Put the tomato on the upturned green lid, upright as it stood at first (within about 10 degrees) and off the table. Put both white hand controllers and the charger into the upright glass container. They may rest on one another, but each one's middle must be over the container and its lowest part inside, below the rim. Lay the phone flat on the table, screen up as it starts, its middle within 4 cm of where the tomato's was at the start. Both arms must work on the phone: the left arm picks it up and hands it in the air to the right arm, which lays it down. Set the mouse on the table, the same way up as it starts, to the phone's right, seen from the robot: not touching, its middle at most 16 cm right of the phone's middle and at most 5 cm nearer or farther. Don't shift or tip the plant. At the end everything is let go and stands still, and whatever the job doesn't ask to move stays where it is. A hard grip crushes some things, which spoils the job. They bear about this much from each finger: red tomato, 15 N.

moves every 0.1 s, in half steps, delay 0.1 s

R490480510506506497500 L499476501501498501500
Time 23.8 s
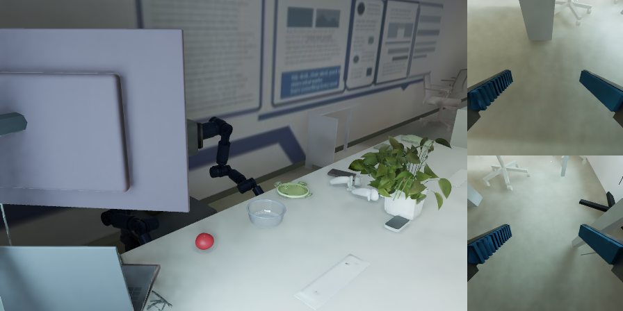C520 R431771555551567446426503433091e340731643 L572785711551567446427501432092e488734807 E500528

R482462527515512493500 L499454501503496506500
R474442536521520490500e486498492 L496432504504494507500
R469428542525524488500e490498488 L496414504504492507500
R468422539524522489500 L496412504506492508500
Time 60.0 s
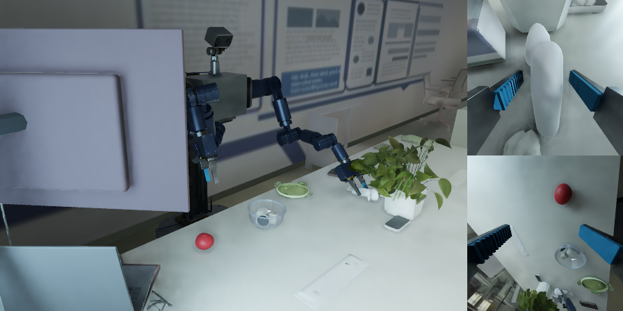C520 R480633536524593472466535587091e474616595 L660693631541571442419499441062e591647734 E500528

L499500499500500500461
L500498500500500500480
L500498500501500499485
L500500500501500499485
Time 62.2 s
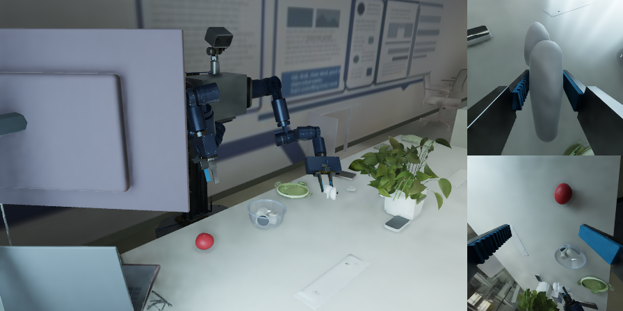C520 R480633536524593472466535587091e474616595 L589675595492563423400495506039e585647723 E500528

L319454417482538502490e463486443
L237430399470554499490e444476422
L256420423472548501490e446474429
L356448462484528499490e466480457
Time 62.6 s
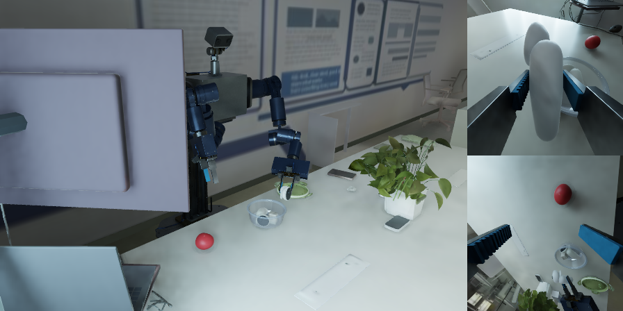C520 R479633536524593472466535587091e474616595 L542663578465549420408498539039e576643709 E500528

L449478487493510499490e488492483
L491496497
hold
hold
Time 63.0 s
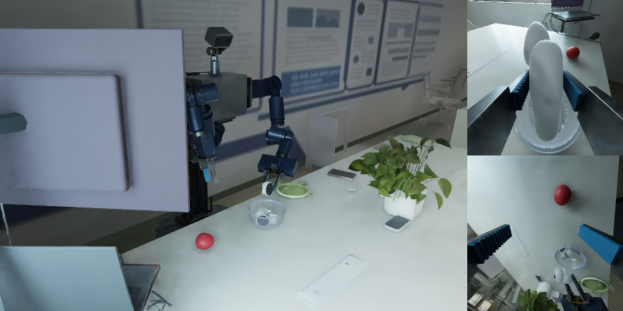C520 R479633536524593472466535588091e474616595 L535659576461547420410500544039e573642705 E500528

hold
L501510499
L501522499
L500526500
L499526501
L499526501
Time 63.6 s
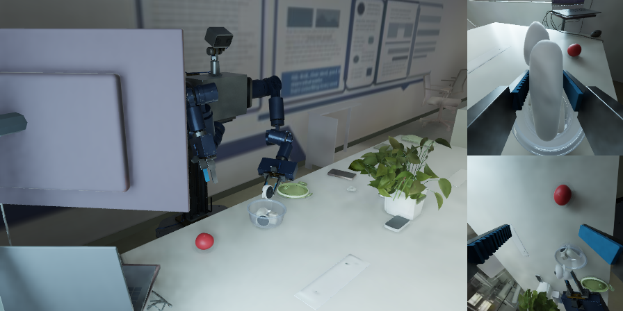C520 R479633536524593472466535588091e474616595 L535664575462546420410500543039e572643706 E500528

L500526500e483508503
L500526500e483508503
L497526500
L499526499
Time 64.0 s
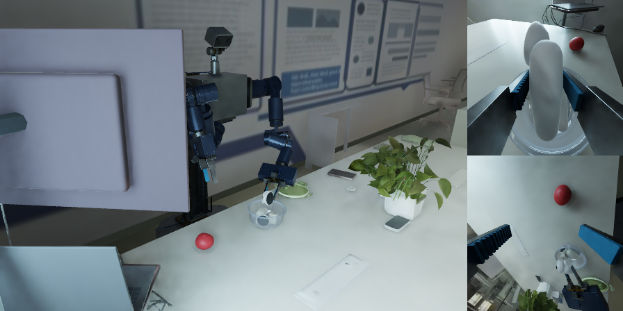C520 R479633536524593472466535588091e474616595 L536671576462547420410501543039e570644707 E500528

L500526500
L500526500
L500526500
L499526501
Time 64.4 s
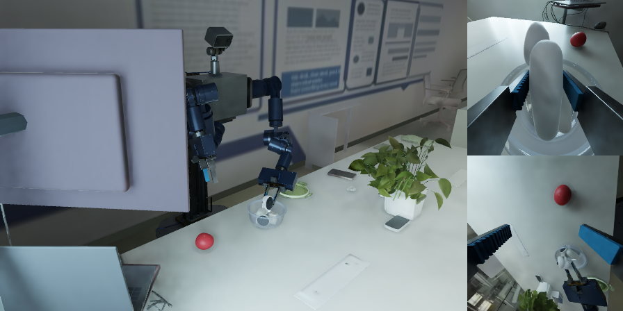C520 R479633536524593472466535588091e474616595 L536676575462547420410501544039e570645707 E500528

L500524500
L500520500
L499514499
L499506499500500500514
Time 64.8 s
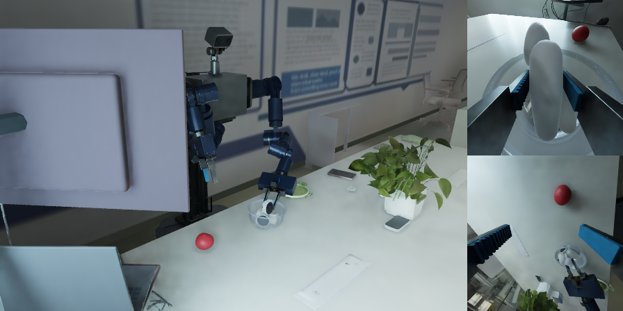C520 R479633536524593472466535588091e474616595 L536681575462547420410501543039e570645707 E500528

L499500501500500500514
hold
hold
hold
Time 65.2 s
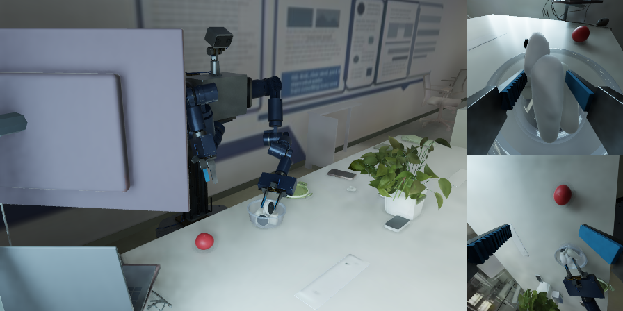C520 R479633536524593472466535588091e474616595 L536681575462546420410500543052e569645708 E500528

hold
L500478500
L500458500
L501430501503496500500
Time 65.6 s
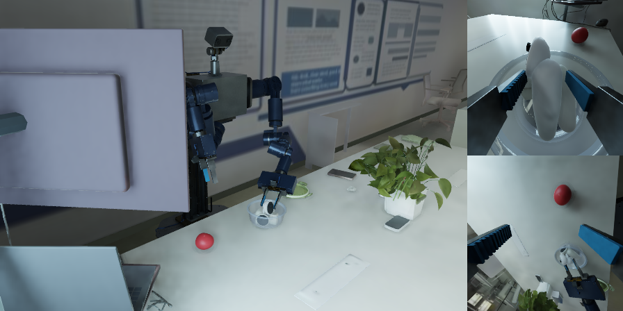C520 R479633536524593472466535588091e474616595 L535678576462547420410500543052e569645707 E500528

L504408504507490501500
L526418525511480503539
L545432548516472504540
L528468532510484501520
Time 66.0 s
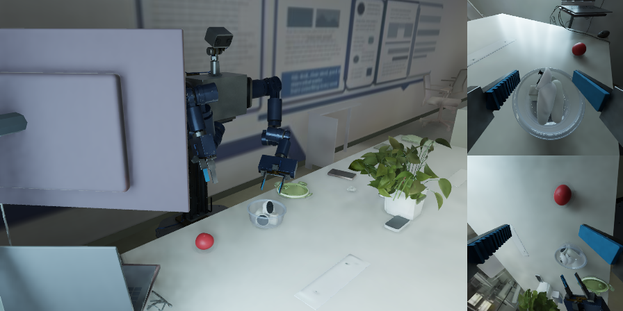C520 R479633536524593472466535588091e474616595 L539661580470552420405495532082e567645707 E500528

L506494506
hold
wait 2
L516508507503496500500e502504507
L560528524509488503500e509510520
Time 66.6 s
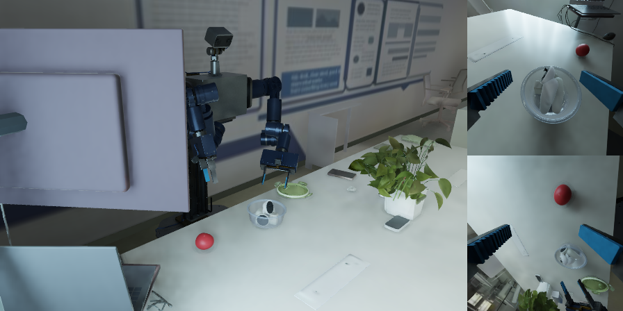C520 R479633536524593472466535587091e474616595 L543659583474554420404494527092e567647709 E500528

L614554551519476507500e519516535
L663576583529466508500e528522549
L696586619533458509500e531524563
L714588658536450509500e533524576
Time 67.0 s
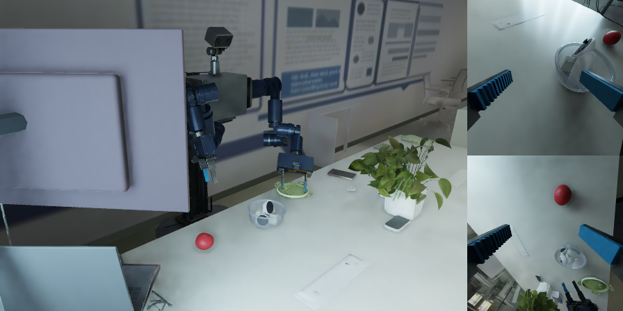C520 R479633536524593472466535588091e474616595 L577674600490568428401485500092e571650719 E500528

L719580696538444509500e536522584
L711564725538442509500e536516587
L690542744536442506500e535510588
L661518749533444503500e531504587
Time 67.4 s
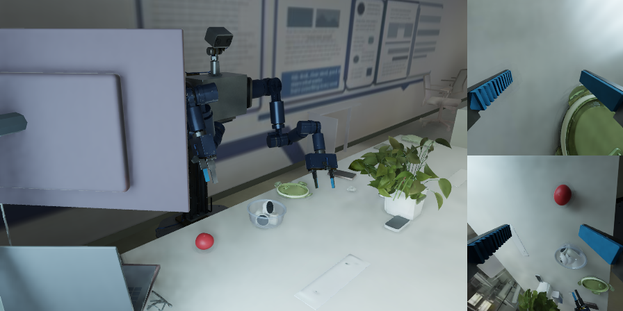C520 R479633536524593472466535588091e474616595 L622688648512586451413486454092e579654736 E500528

L628500740528448502500e525500579
L595484717524452501500e519496570
L566476681520460499500e517494558
L542478633513470498500e511494544
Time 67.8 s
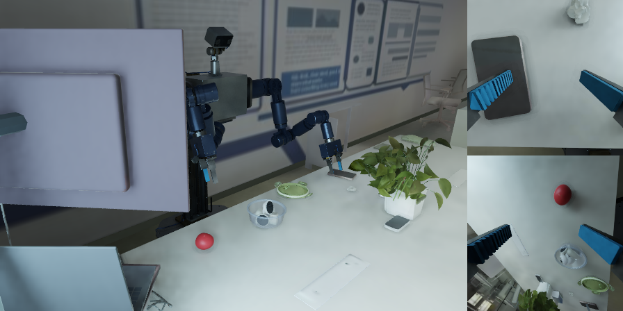C520 R479633536524593472466535587091e474616595 L645686696525593475435497424092e583654751 E500528

L522486576507484498500e506496525
L508494527503494500500e503498508
L502498504
hold
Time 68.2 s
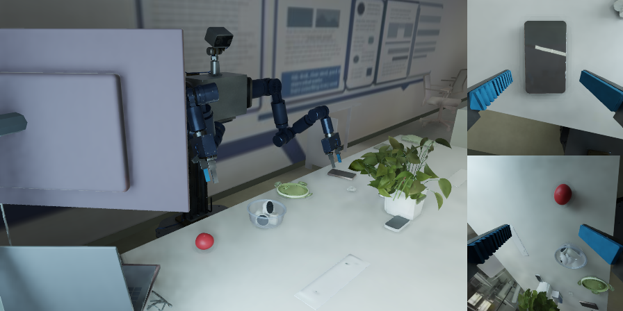C520 R479633536524593472466535587091e474617595 L647684706528594480442500419092e584653756 E500528

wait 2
R501510499503502497500e497504500
R507538496508504488500e492520503
R510572496515508478500e482538508
R507596496523516470500e473552511
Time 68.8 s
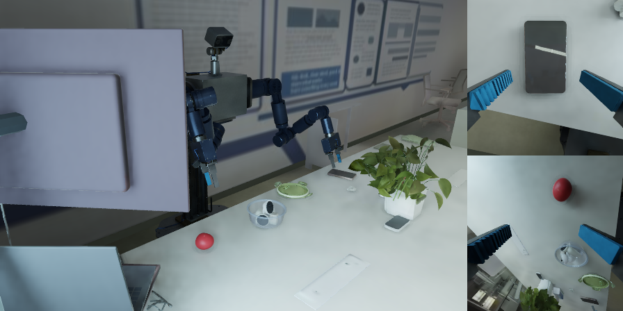C520 R481642536531592478472532590091e472622596 L647684706528594480442500419092e584653756 E500528

R503610497526524464500e466560515
R493612499526532458500e461564524
R476606499526538458500e458564526
R462594497523542461500e457560528
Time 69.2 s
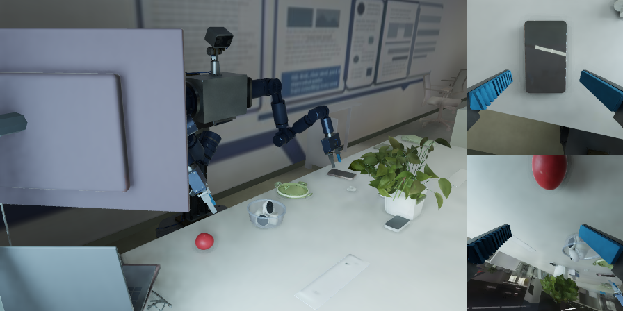C520 R479665535554583485502517599091e464634601 L647684706528594480442500419092e584653756 E500528

R450578494519544466500e457552531
R445560494515542473500e462542528
R450540494509534481500e471530522
R467522497504520490500e482518513
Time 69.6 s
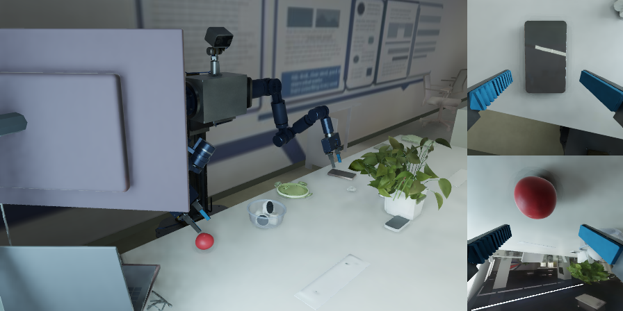C520 R469679534565572475534501594091e457643606 L647684706528594480442500419092e584653756 E500528

R487508499501506496500e492506503
hold
hold
hold
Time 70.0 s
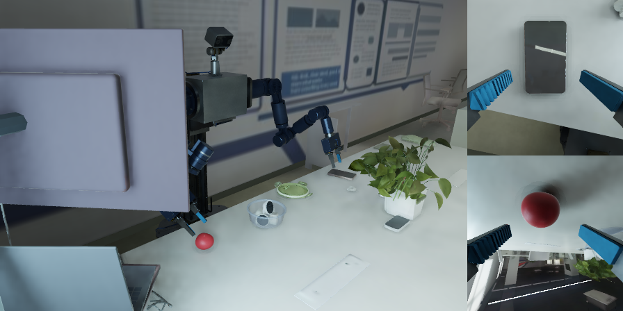C520 R467680534566570474537501593091e455645607 L647684706528594480442500419092e584653756 E500528

hold
R503508494
R504518490
R504522490500500500495
R505522491500500500495e480516512
R508522494500500500494e478518515
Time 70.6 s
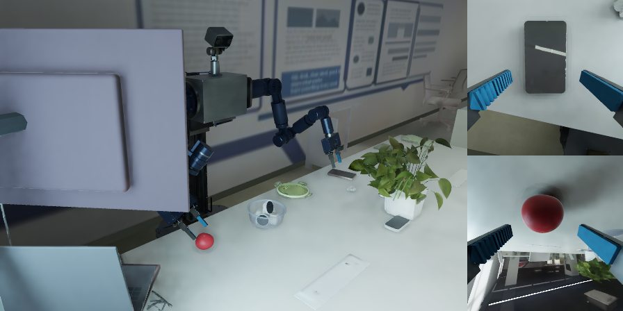C520 R468684532566570474537500593088e454646608 L647684706528594480442500419092e584653756 E500528

R508524494501500501494
R508524494
R510522496
R510522496e482514516
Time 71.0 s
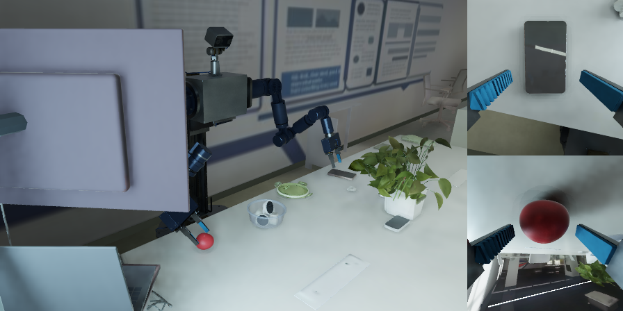C520 R470689530565571474537500593083e451648610 L647684706528594480442500419092e584653756 E500528

R510522496e476516516
R507518498499500501495
R506512497500500500495
R503506500500500500494
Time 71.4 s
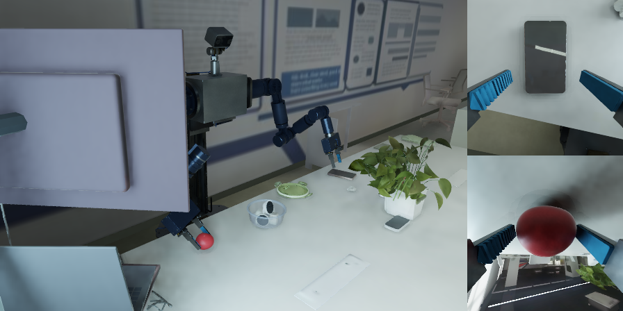C520 R472693530565571474537500593079e449650612 L647684706528594480442500419092e584653756 E500528

R500502500500500500495
R500500500500500500494
R500500500500500500495
R500500500500500500494
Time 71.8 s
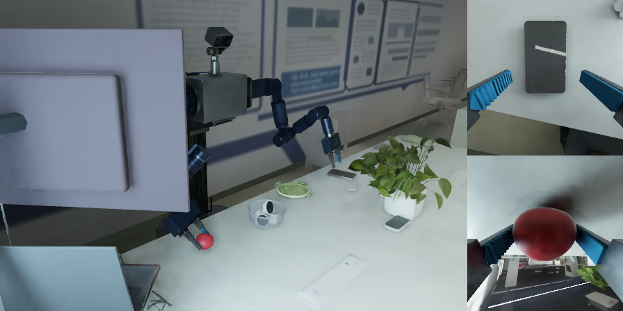C520 R472694530565571474537500593071e449650612 L647684706528594480442500419092e584653756 E500528

R500498500500500500495
R500500500500500500494
R500500500500500500494
R500500500500500500494
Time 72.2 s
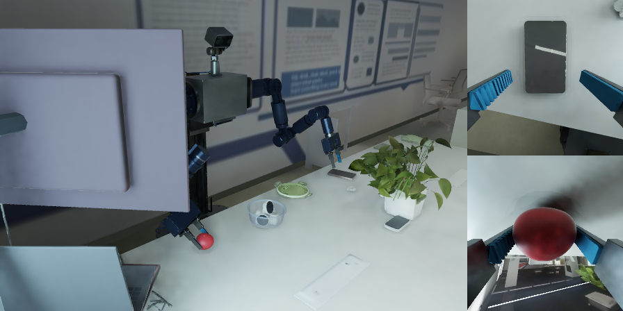C520 R472694530565571474537500593065e449650612 L647684706528594480442500419092e584653756 E500528

hold
hold
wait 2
R500478500500500500507
R500456500
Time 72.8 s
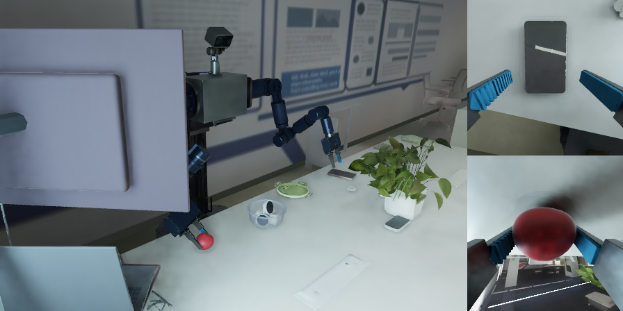C520 R471692530565571474537500593063e449650610 L647684706528594480442500419092e584653756 E500528

R503432503499492499500e498496470
R506412506499486499500e497494451
R519416521499478501500
R535422539500472500500
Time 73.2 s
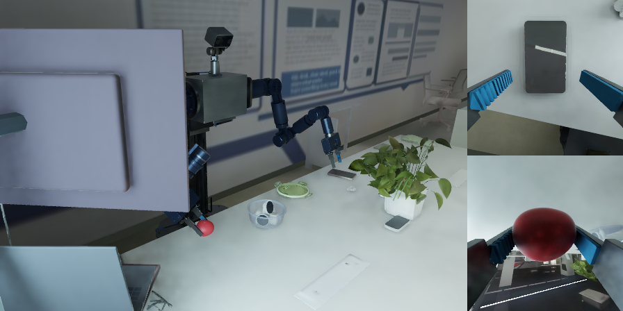C520 R474676532568571481527501596063e451647604 L647684706528594480442500419092e584653756 E500528

R542428548500470500500
R545434551500470500500
R545438554500470500500e511484480
R547438555500470500500e508486483
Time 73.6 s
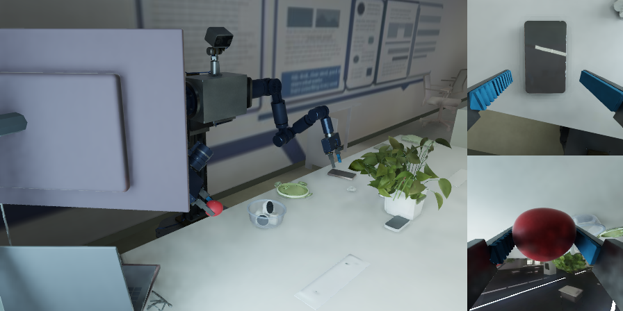C520 R484661544570571497504500600063e454643597 L647684706528594480442500419092e584653756 E500528

R548442557500470500500
R549440558499470499500
R525468532497482500500
R502498507499494501500
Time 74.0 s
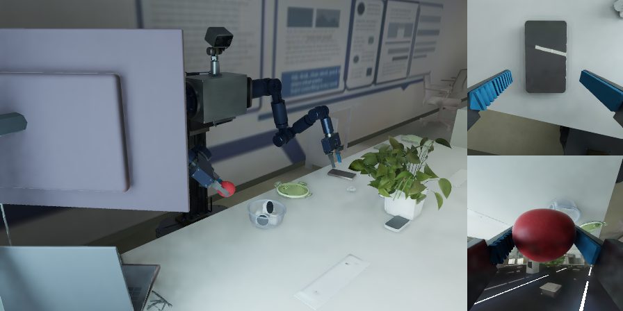C520 R493650554570571510485500599063e452643593 L647684706528594480442500419092e584653756 E500528

hold
hold
hold
R506498500e499500501
R518496501497500500500e500500503
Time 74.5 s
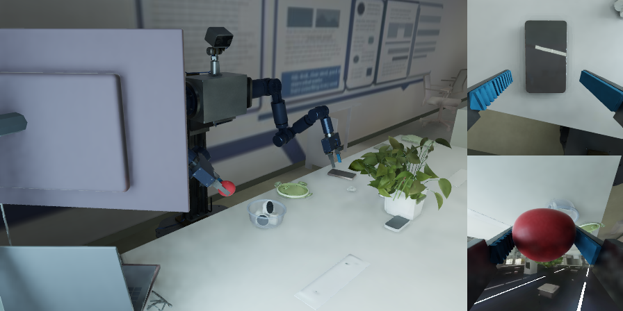C520 R493650554570571510485500599063e451643593 L647684706528594480442500419092e584653756 E500528

R538494503e502500504
R558492509499496501500e502498504
R574490515496494502500e503496506
R590490525496496502500e504498510
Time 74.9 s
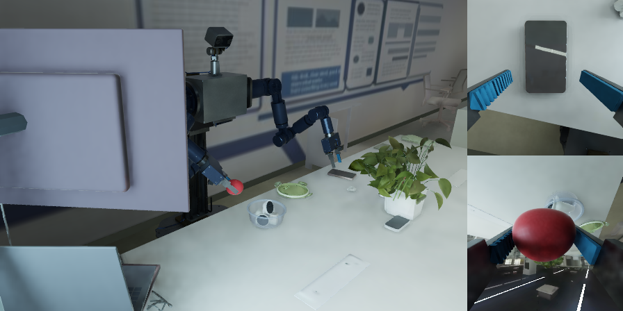C520 R505648556569572509484503599063e451643594 L647684706528594480442500419092e584653756 E500528

R604494539496494502500e506496511
R616498555496492502500e506496514
R622504572497492500500e507496515
R622510589497492500500e507496518
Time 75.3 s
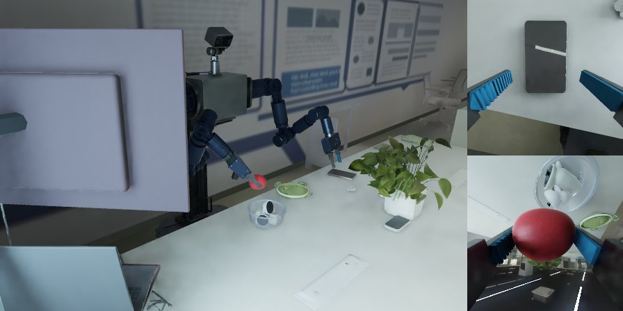C520 R527647565568573510480505598063e452643596 L647684706528594480442500419092e584653756 E500528

R618518605500492500500e509494520
R613528619500492500500e510494521
R605536631500492500500e512492522
R591544637500490500500e510492524
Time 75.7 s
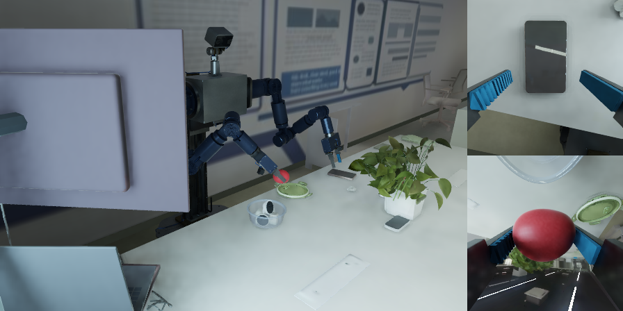C520 R556654593567573514474505596063e454641601 L647684706528594480442500419092e584653756 E500528

R578548638503492500500e512492525
R565552637503492500500e511492527
R551556632501492499500e509494525
R538556622504494498500e506494525
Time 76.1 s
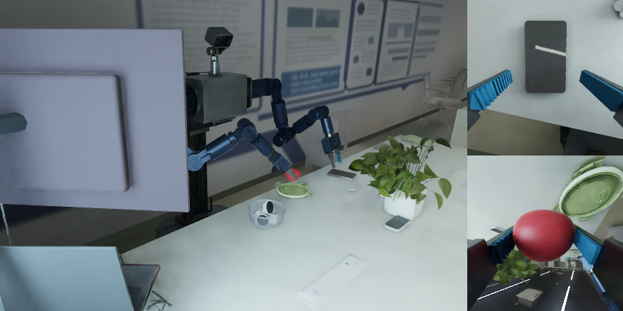C520 R571665623567572520468504595063e457640607 L647684706528594480442500419092e584653756 E500528

R527552611503494500500e508494524
R518546597501496499500e509494522
R513540579501496499500e506496520
R508534561503496500500e505496515
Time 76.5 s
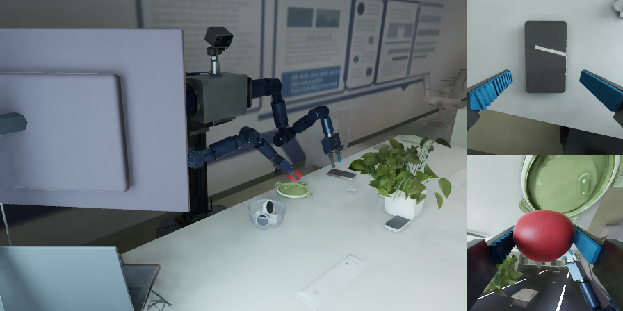C520 R575676644566571524465502594063e458639611 L647684706528594480442500419092e584653756 E500528

R505522544e503496511
R501512525e502498507
R500504508e499500501
hold
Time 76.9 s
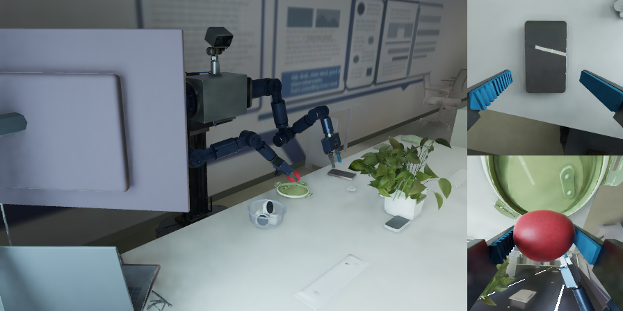C520 R576680650566571525464501593063e459638613 L647684706528594480442500419092e584653756 E500528

hold
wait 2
R503510500
R506520500
R504520501
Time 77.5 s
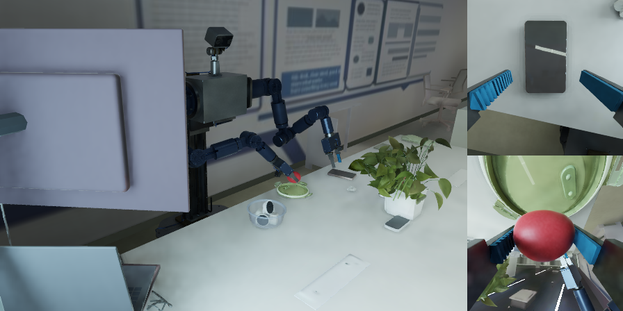C520 R576681650566571525464501593063e459638613 L647684706528594480442500419092e584653756 E500528

R503522503e504494479
R501522501e505492474
R503522494
R501522499
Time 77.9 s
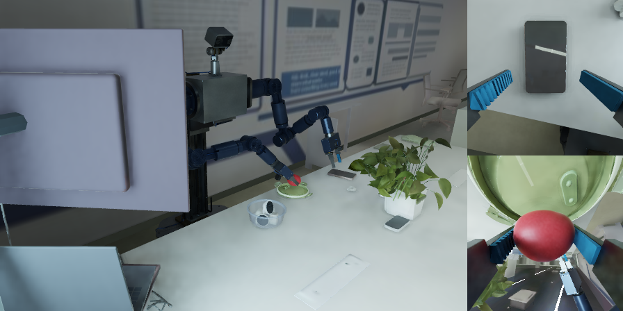C520 R577686651566571525464500593063e459637611 L647684706528594480442500419092e584653756 E500528

R500522500
R500518500e502496486
R500512500e504492482
R500506497499498499525
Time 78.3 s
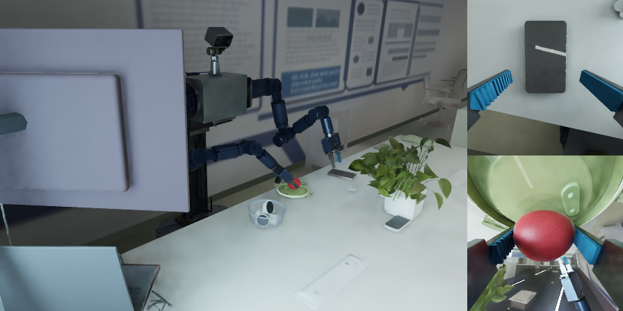C520 R577690651566571525464501593063e460637610 L647684706528594480442500419092e584653756 E500528

R500502500500498500525
R501500499500500500508
hold
hold
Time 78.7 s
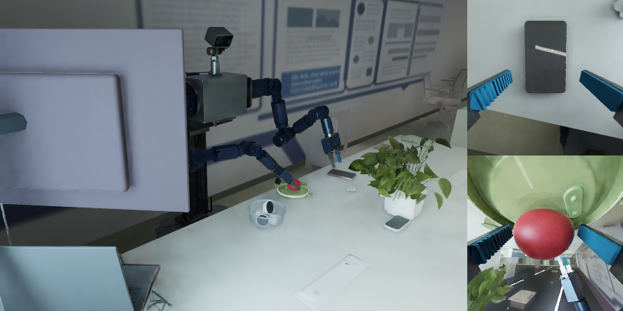C520 R577691651566571526463501593088e460637609 L647684706528594480442500419092e584653756 E500528

hold
R500478500
R500458500
R496432496499498504500
R491412492496496507500
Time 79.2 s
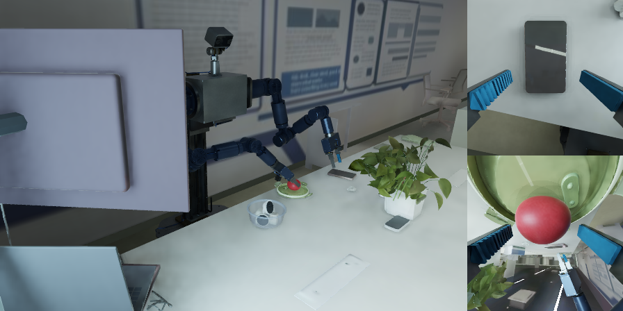C520 R577682650565572525463501593088e461634606 L647684706528594480442500419092e584653756 E500528

R475412479495496509500e526456447
R461418468495496511500e520456439
R455426457492494512500
R452430457495494511500
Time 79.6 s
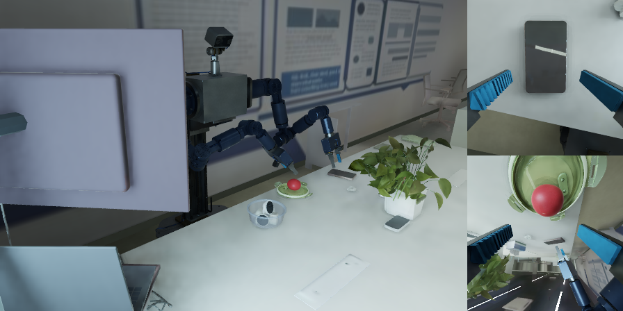C520 R569664645558578525459501591088e466626596 L647684706528594480442500419092e584653756 E500528

R449432454495496511500
R447432457493496510500
R445434456495494511500
R445436453495494511500
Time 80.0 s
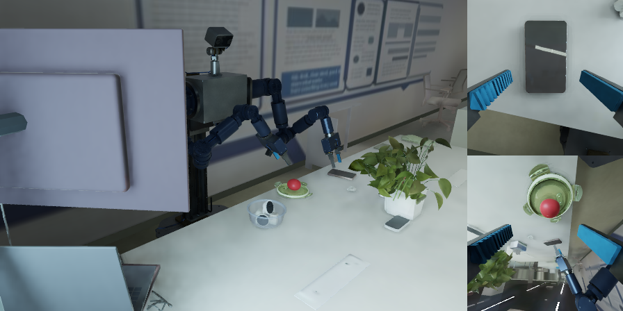C520 R557649636549584524456500590088e467619588 L647684706528594480442500419092e584653756 E500528

R445438453493494510500e505476480
R444438455495494511500e505480489
R468464475497498506500
R494492494
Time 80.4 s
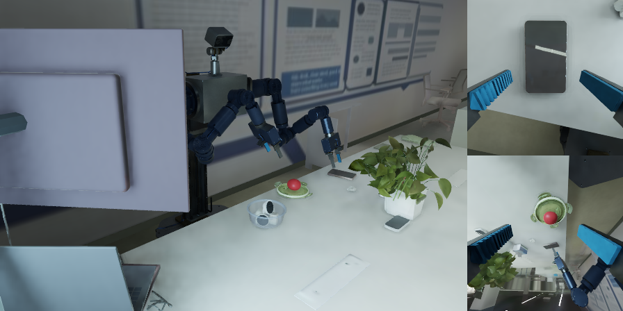C520 R547638627543588522453501588088e468614584 L647684706528594480442500419092e584653756 E500528

hold
hold
hold
L501510499
L503522497
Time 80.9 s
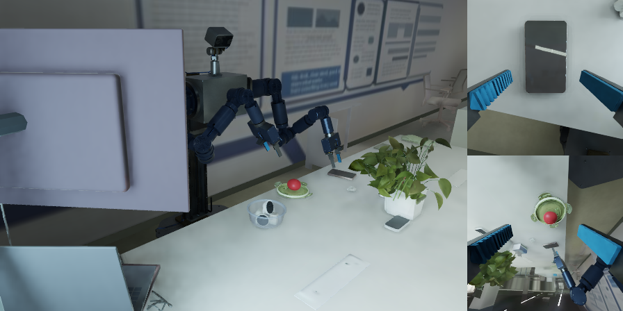C520 R547638627543588522452501588088e468614584 L648685706528594479442499419092e584654756 E500528

L503528497
L504526498
L503526497
L503526497
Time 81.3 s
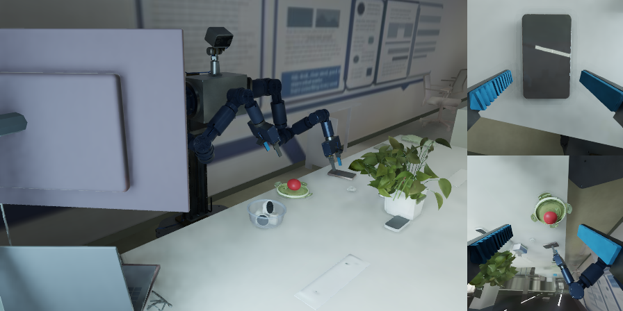C520 R547638627543588522452501588088e468614584 L649690705528594480442500419092e582654757 E500528

L501526499
L501526499
L503522500
L503516500
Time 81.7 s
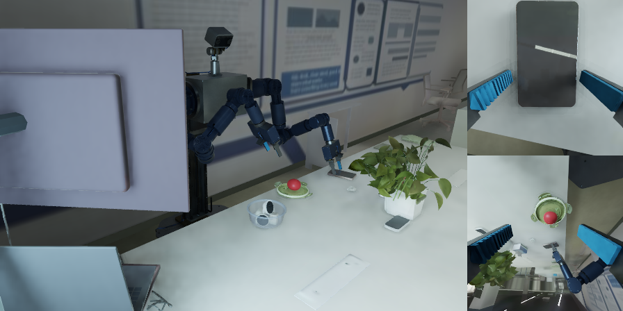C520 R547638627543588522452501588088e468614584 L649696705528594480442500419092e580655758 E500528

L500506500500500500476
L500502500500500500476
L500500500500500500485
L500500500500500500485
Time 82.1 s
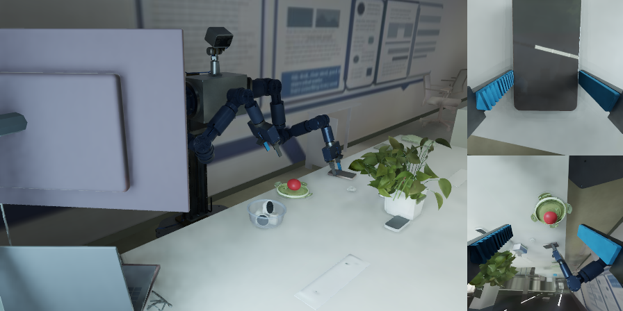C520 R547638627543588522452501588088e468614584 L649697705528594480442500419084e580655758 E500528

L500500500500500500485
L500480500
L500462500
L497440497500508500490
L493422493499516499490
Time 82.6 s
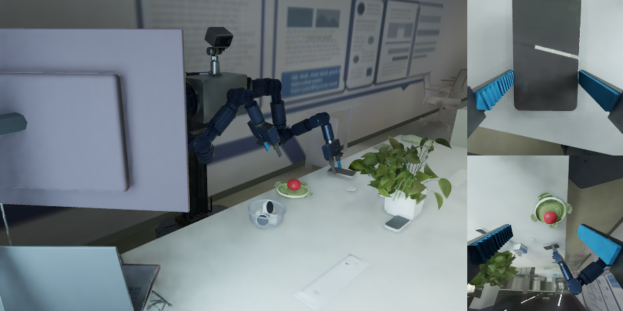C520 R547638627543588522452501588088e468614584 L648691705527594480441499419084e582655757 E500528

L477426478496526499490
L458436466496534499490
L451442462496536499490
L448446459496536499490
